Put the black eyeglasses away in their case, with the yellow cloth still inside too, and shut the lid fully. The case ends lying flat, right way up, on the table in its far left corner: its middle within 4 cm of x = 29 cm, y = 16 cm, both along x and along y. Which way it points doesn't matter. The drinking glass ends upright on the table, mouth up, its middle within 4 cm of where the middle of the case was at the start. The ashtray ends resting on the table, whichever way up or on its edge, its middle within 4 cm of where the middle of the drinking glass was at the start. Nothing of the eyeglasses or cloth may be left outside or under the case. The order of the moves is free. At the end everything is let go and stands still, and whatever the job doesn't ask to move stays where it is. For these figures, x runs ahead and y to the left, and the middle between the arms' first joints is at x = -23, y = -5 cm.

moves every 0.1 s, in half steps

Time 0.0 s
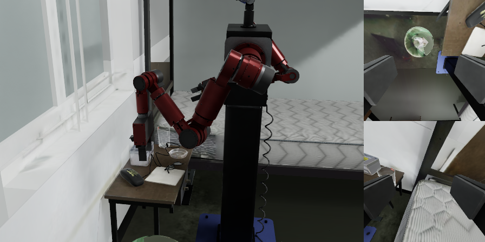C520 R514662805409540514502471596078e645626785 L464660593503600501513499599078e508637585

L497502505e500500502
L490510514502504502500e503502504
L481522525505508503500e505504509
L473532538506512503500e506506515
L467540551509514505500e509506519
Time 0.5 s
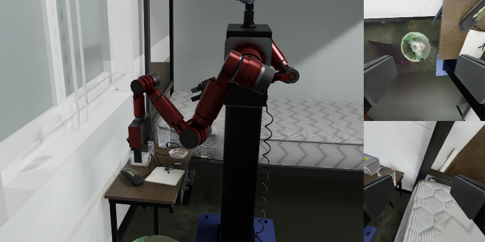C520 R514662805409540514502471596078e645626785 L458666600500600505520495598078e509638587

L462548558511516507500e511508521
L461556566511520509500e513510524
L462562574510522511500e514510528
L463568580510524511500e514508530
L465570584510524511500e514508530
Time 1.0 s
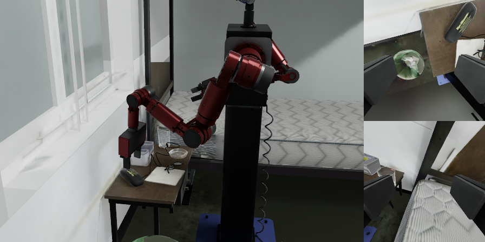C520 R514662805409540514502471596078e645626785 L446682621491598517541488591078e512640595

L469570585508526513500e517508532
L474570586508528515500e519508532
L480570588508526517500e519506532
L486566585506526517500e519506532
L495562583506526515500e516504530
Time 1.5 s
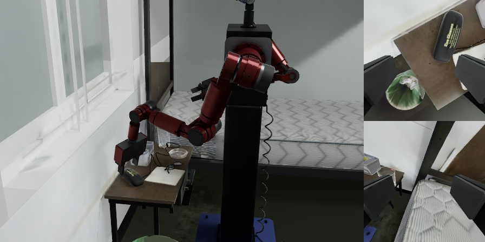C520 R514662805409540514502471596078e645626785 L439700644480594528564491576078e516642603

L499554581506526515500e514502528
L502548574504524516500e514502526
L507542566504520514500e513500522
L510534557504518512500e511500519
L508526545503516510500e508500517
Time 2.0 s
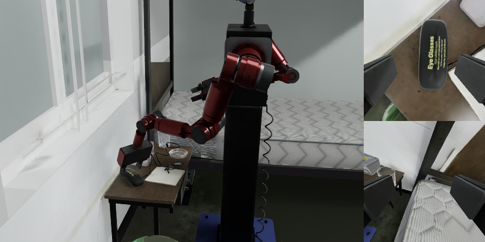C520 R514662805409540514502471596078e645626785 L439711663473589537579499561078e520642609

L509518533503512506500e506500511
L505510520501506504500e503500506
L503504506e502500502
hold
hold
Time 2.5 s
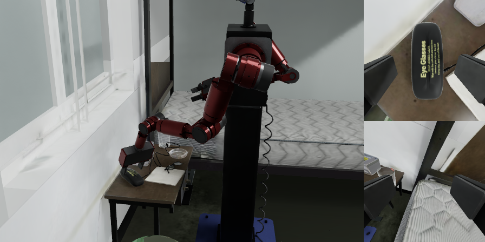C520 R514662805409540514502471596078e645626785 L440713666473588538582500558078e521642610

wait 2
L499512506497500505500
L500522512491500511500
L504522516491500511500
L504516514493500507500
L501516508
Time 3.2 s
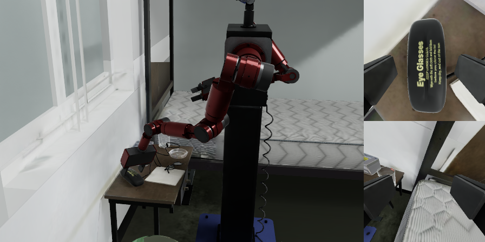C520 R514662805409540514502471596078e645626785 L440718669466588533581510558078e522642613

L497518505
L494516501
L496514501
L496514503
L496512503
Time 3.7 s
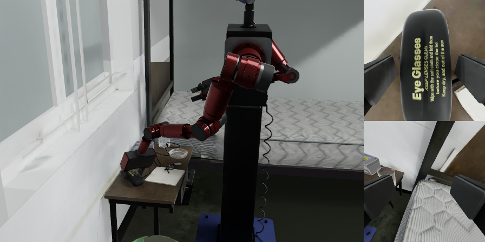C520 R514662805409540514502471596078e645626785 L439722669466588533581510557078e520641613

L496506501
L498506500
L498508500
L496508501
L496506503
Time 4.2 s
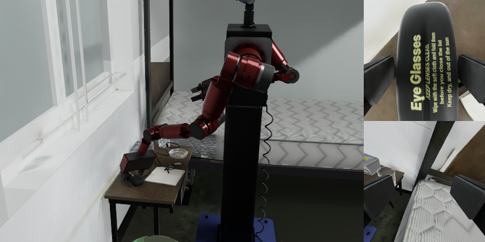C520 R514662805409540514502471596078e645626785 L438724670466588533581511557078e518640614

L498502502502498500495
L500500500502498500495
L500502498500500500492
L500502498500500500492
L500500500500500500492
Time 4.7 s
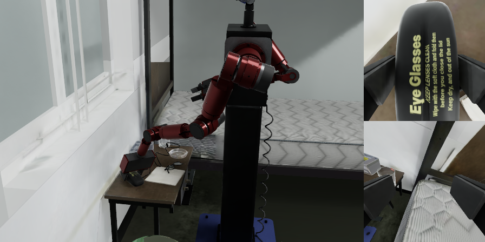C520 R514662805409540514502471596078e645626785 L438725670465588533581510558066e518640614

L500500500500500500492
L500500500500500500492
L500500500500500500492
L500500500500500500495
L500500500500500500495
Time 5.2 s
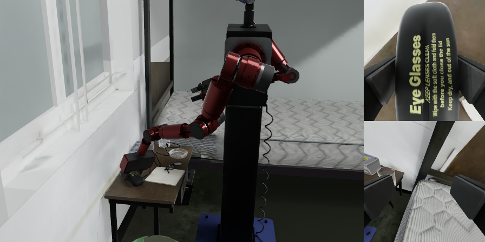C520 R514662805409540514502471596078e645626785 L438725670465588533581510558062e518640614

L500496500500500500506
L500492500
L500482500
L500474500
L500486502
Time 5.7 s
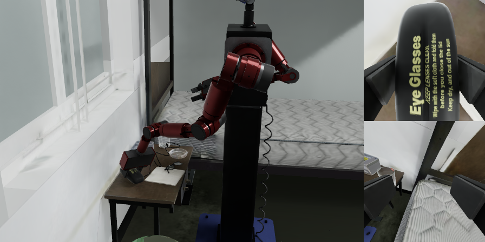C520 R514662805409540514502471596078e645626785 L438721670465588533581510558062e519641614

hold
hold
hold
L499498496500496500500
L499496492500494500500
L500496486500490500500
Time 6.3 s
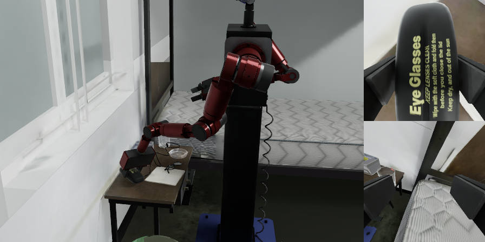C520 R514662805409540514502471596078e645626785 L438720668464588532579510561062e521641614

L501494482500486500500
L503494479500484500500
L503494477500484500500
L503498477500484500500
L503500477500482500500
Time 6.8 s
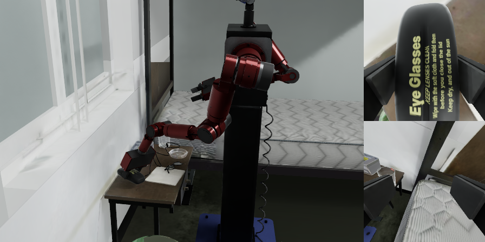C520 R514662805409540514502471596078e645626785 L438718662459588525568511572062e526644614

L503500477502482500500
L503500477502482500500e511508490
L503502477500482500500e509508491
L501502476498484500500
L501508476500484500500
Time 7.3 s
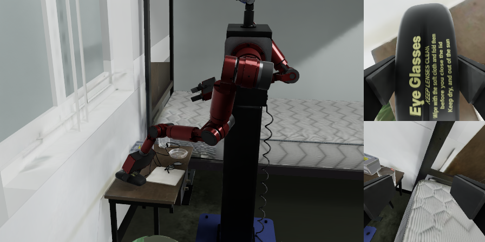C520 R514662805409540514502471596078e645626785 L438719656455588518555511583062e530646613

L501512478500484500500
L502510488500490498500
L501508490500492500500
L500508484500488500500
L504512485500488500500
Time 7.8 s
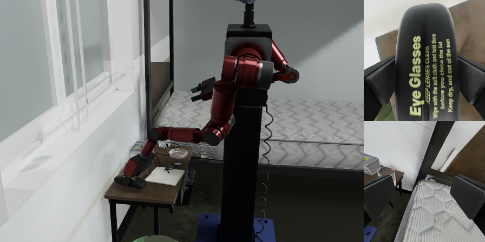C520 R514662805409540514502471596078e645626785 L438721651454588513545511589062e531646613

L501506494
L501506494500496498500e496504488
L501508490502492500500e494504487
L499504490
L501504494500498500500
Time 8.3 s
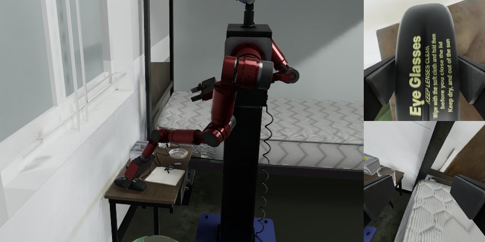C520 R514662805409540514502471596078e645626785 L439723649453588511540510591062e531647612

L499504492498496500500
L499504494
L500502500
L500502500
L500502500
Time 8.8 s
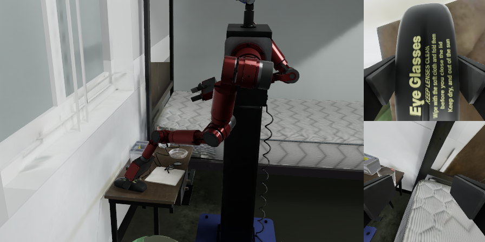C520 R514662805409540514502471596078e645626785 L439724648453588510539511591062e531647612

L498502500502500500514
L498500500502500500512
hold
hold
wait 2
L500498500
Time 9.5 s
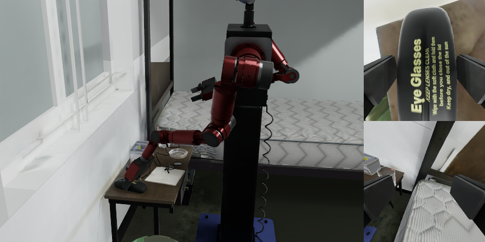C520 R514662805409540514502471596078e645626785 L438724649453588511539510592074e531647612

L500494500
L508490497508500501504
L514488496515500504500
L517490492517500504500
L517490492519500503500e533520465
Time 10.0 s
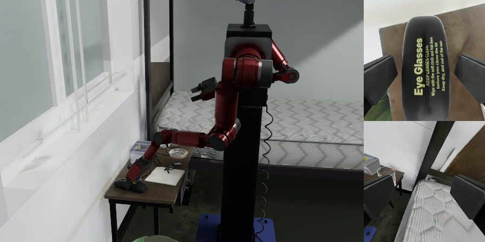C520 R514662805409540514502471596078e645626785 L440721648451585519539502592078e537650609

L511496492510500503500e517512475
L505504495
hold
hold
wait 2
L500502500500500500495
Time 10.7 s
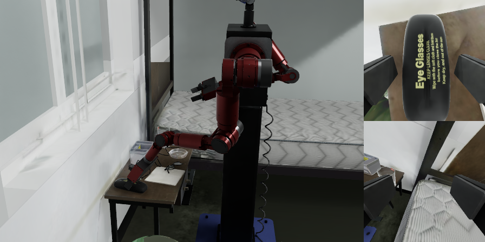C520 R514662805409540514502471596078e645626785 L442720647450584523539498592078e539651606

L500504500502498498495
L500502500502498498494
L500500500500500500494
L500502500500500500494
L500502500500500500494
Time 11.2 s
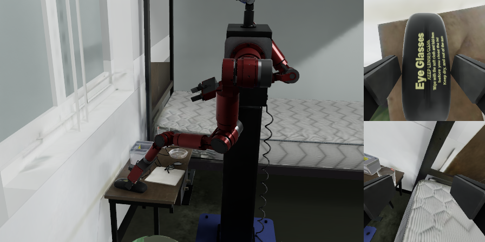C520 R514662805409540514502471596078e645626785 L442721647451584523539498592067e539651606

L500500500500500500494
L500500500500500500494
L500500500500500500494
L500500500500500500494
L500500500500500500494
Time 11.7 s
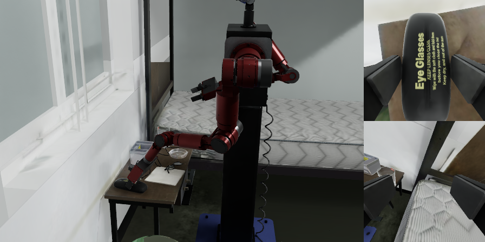C520 R514662805409540514502471596078e645626785 L442721647451584523539498592061e539651606

L500500500500500500495
L500500500500500500507
L500496498515500494500
L500492498531500488500
L495490491531500488500
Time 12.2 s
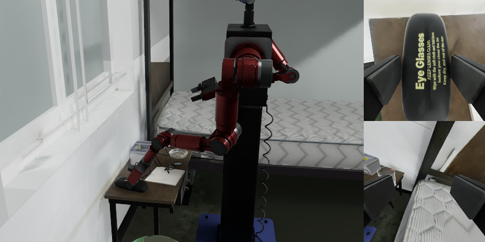C520 R514662805409540514502471596078e645626785 L442720648456582536538481590061e537651600

L492488489529500488500
L492488487531500488500
L494490487531500488500
L494492485531500488500
L492492485531500488500
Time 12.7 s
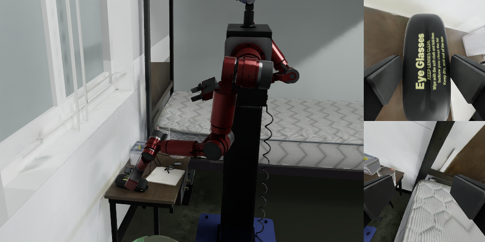C520 R514662805409540514502471596078e645626785 L442717646467572561534449579061e529650588

L490492483529498488500
L490492485531498488500
L492494485531500488500
L490494483531500488500
L490496489517498494500
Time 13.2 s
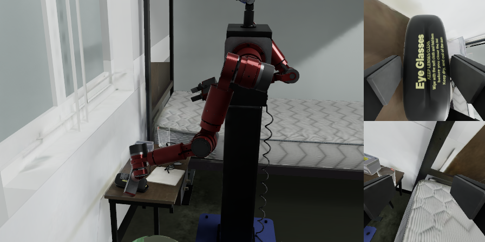C520 R514662805409540514502471596078e645626785 L441716644474555579526425561061e518644581

L491496495
L500500500500500500516
L500500500500500500516
hold
hold
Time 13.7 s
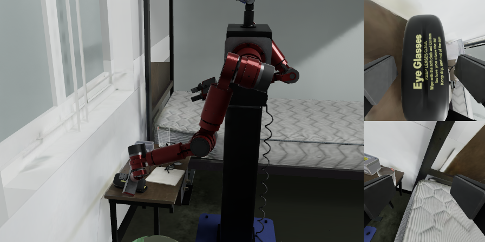C520 R514662805409540514502471596078e645626785 L440715643474555579526425561076e518644581

hold
hold
L499488494485500506500
L497474490469500512500
L506476501467502513500
L507480509467502513500
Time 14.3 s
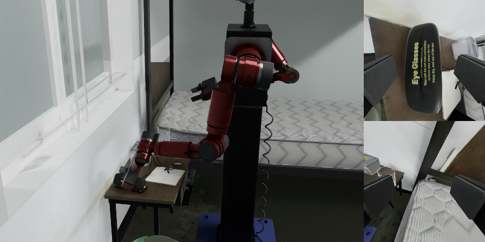C520 R514662805409540514502471596078e645626785 L439711642469569565531442576076e526648581

L508480515467502513500
L509480519469502512500
L509482521469502512500
L509484519467502513500
L509484521469502512500
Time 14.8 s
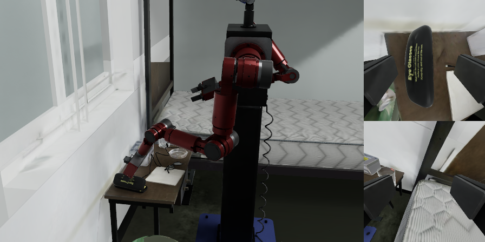C520 R514662805409540514502471596078e645626785 L441706645460582541537474589076e532651590

L509484521469502512500
L507484519467500513500
L507484519469500512500
L506492515485502506500
L503498508
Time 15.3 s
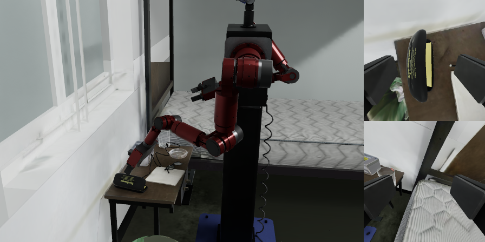C520 R514662805409540514502471596078e645626785 L442703649453585522539498592076e534651600

hold
hold
L504502512487500506460
L507504521473500510460
L509504521481502507460
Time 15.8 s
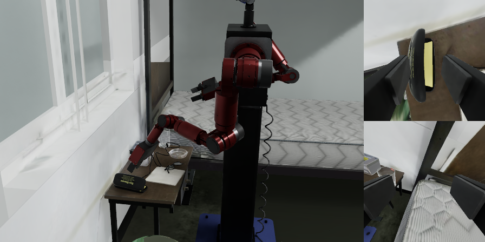C520 R514662805409540514502471596078e645626785 L443704651449585511539511592034e534651604

L507508519481500507460
L506516517473500510473
L506510515483502506493
L506514511481500507500
L504520512473500510500
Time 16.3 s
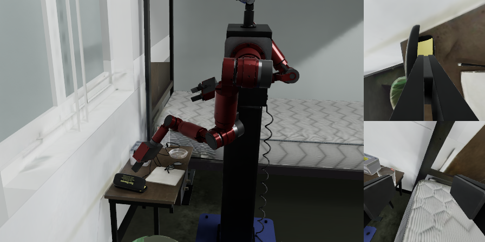C520 R514662805409540514502471596078e645626785 L445708654442581493537534587000e533649611

L502514512481500507500
L499514506487500506500
L500522502485500506500
L500526500483500506500
L498520502487500506500
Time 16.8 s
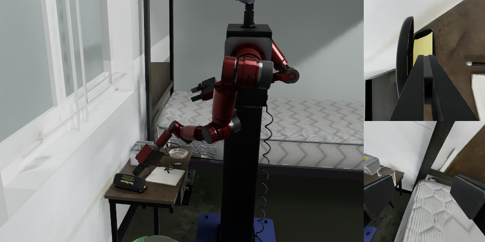C520 R514662805409540514502471596078e645626785 L445714655437575480534549580000e530645616

L495518497
L495520491
L494522487
L495514493
L495512495
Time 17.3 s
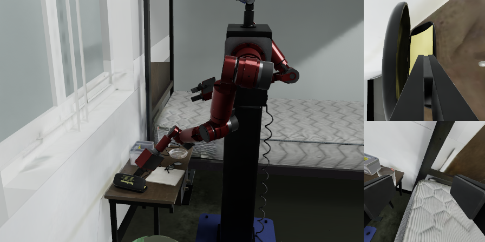C520 R514662805409540514502471596078e645626785 L444718653437575479534550580000e527644617

L497516494
L497506490500500500517
L494494489500500500517
L494494487500500500520e496506482
L494494487500500500514e495506480
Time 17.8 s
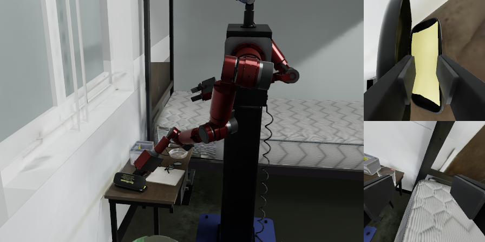C520 R514662805409540514502471596078e645626785 L443719651437575480534550580029e527645614

L494492485500500500515
L496494486500500500512
L496496488498500500511
L497496490498500500509
L497496494500500500507
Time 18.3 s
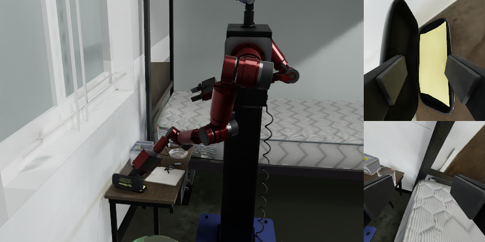C520 R514662805409540514502471596078e645626785 L442717648437575479533551580051e527646612

L499498494500500500505
L500498498
L500496500
L506482511
L509472521
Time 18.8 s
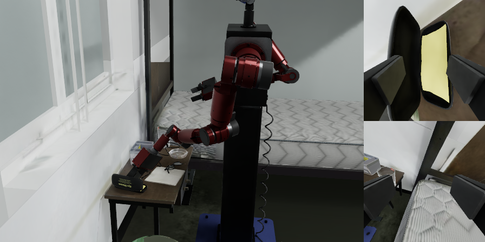C520 R514662805409540514502471596078e645626785 L442715649437574479533551579055e528646612

L509472523
L509476519
L507478507513500494500
L506480497525500488500
L504482487527500488500
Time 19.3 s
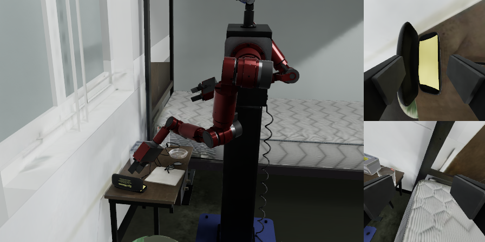C520 R514662805409540514502471596078e645626785 L444708652440579487536541584055e531648611

L504480487527500488500
L505480489527500488500
L505480489529500490500
L503490492516498496500
L501500494
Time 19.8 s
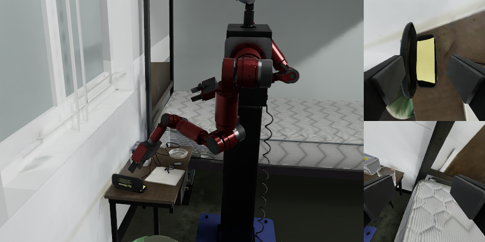C520 R514662805409540514502471596078e645626785 L445704649448585505538518591055e534651603

hold
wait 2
L501500504500502498500e498498500
L506504515497510496500e494498503
L510508529495520497500e493496505
L518510540495526495500e491496507
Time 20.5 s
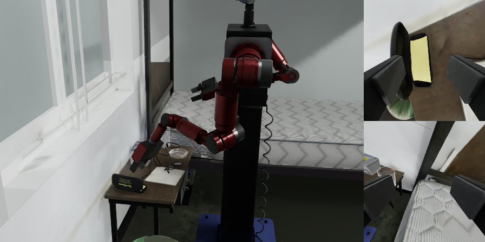C520 R514662805409540514502471596078e645626785 L447705653450586508546518587055e534651604

L525512551495534493500e488494512
L531514560493542491500e486492514
L535516564491546491500e482490517
L540514569493550491500e480488517
L546514570493554491500e480488517
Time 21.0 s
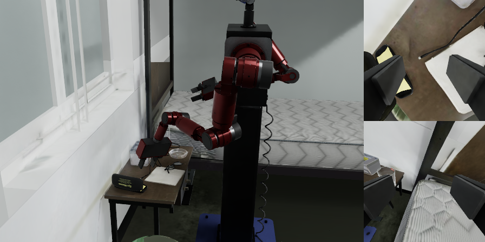C520 R514662805409540514502471596078e645626785 L458710671466592521582518554056e529648608

L548512568493556493500e480488517
L552512566493558495500e482486517
L555510561495560497500e482486517
L556508557497558494500e482486517
L553508549497556496500e480484519
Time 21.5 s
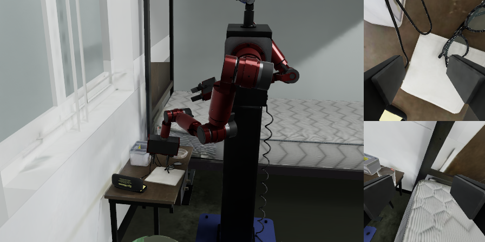C520 R514662805409540514502471596078e645626785 L474714688487594530599514500056e524645613

L550504543498554498500e482486517
L550504537498550498500e484486516
L545502532500544498500e486486516
L540502525502540498500e488488512
L531500520502534500500e489490510
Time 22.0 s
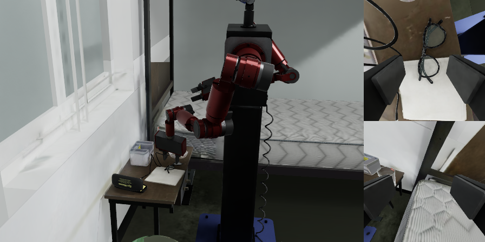C520 R514662805409540514502471596078e645626785 L486715696502595532591512460056e521641616

L524500515500526500500e491490509
L518500512500518500500e493492507
L509498507502510500500e497496505
Le500500500
hold
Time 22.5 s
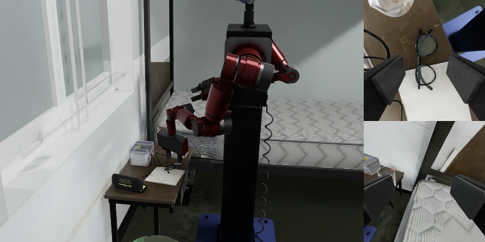C520 R514662805409540514502471596078e645626785 L490715699507594533584512447056e519640618

hold
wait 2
L498512502
L499524504500496500500
L497526505
L498516502e517500520
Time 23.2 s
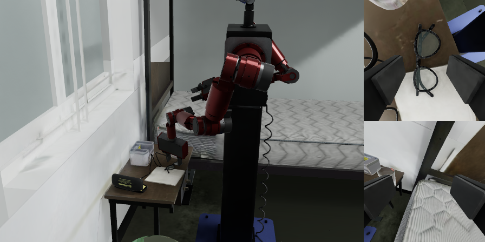C520 R514662805409540514502471596078e645626785 L489719699506594533585513448056e520639619

L499514504e517498522
L506524511
L501526506
L499518504
L498508502498498500495
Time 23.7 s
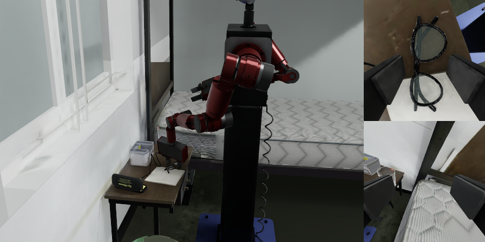C520 R514662805409540514502471596078e645626785 L490725700506594533585512448056e521638623

L500500502498498500495
L500500502500500500493
L500500500500500500493
L498500500500500500493
L498500502500500500493
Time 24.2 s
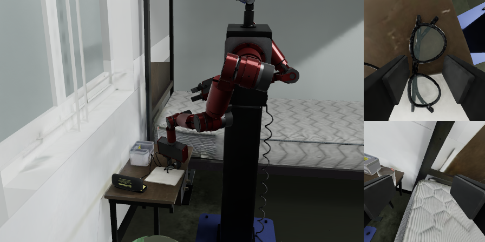C520 R514662805409540514502471596078e645626785 L490725701506595532585512449043e521637624

L500498500500502500493
L500500500502500500493
L500502500500500500493
L502502498500500500495
L500498500500500500495
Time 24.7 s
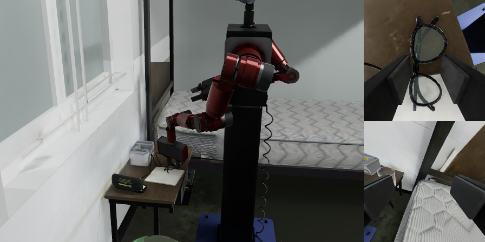C520 R514662805409540514502471596078e645626785 L490725701506594533585512449039e521637624

L500496500500500500507
L498490502
L492476485
L484460472
L467448454
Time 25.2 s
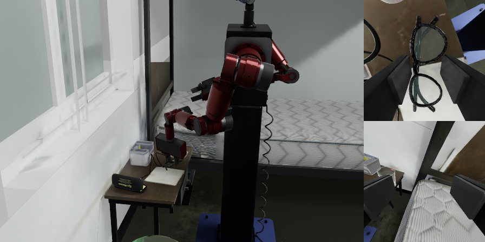C520 R514662805409540514502471596078e645626785 L487718696506594532585512449039e521640619

L455436442
L471462464
L491492491
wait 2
L498500498500498500500e500500500
L493502495498494500500e500500500
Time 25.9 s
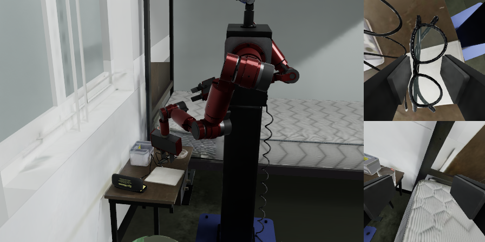C520 R514662805409540514502471596078e645626785 L482711690505594532586512450039e519641614

L486504490496486499500e498500500
L480504485494478499500e498500498
L473502482494472499500e498500498
L469502478494466499500e497500496
L464504473492460499500e497500496
